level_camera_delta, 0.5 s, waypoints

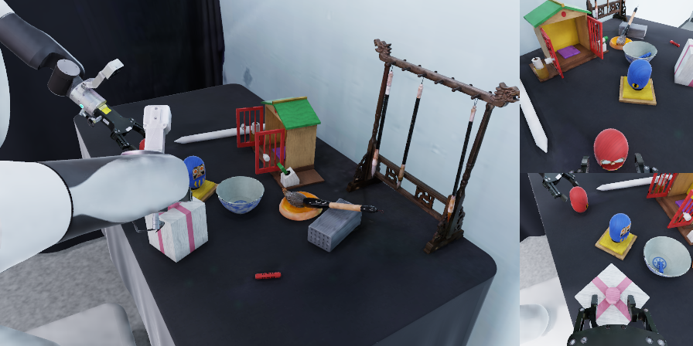R -174 487 671, -5 64 77, 100 0 7, 43. L -331 552 1021, 75 62 -24, -30 0 -95, 68. Camera 621, 0 54 84, 100 0 0

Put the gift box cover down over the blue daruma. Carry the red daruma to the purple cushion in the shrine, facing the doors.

R499512514500500500501 L519512494500500499501
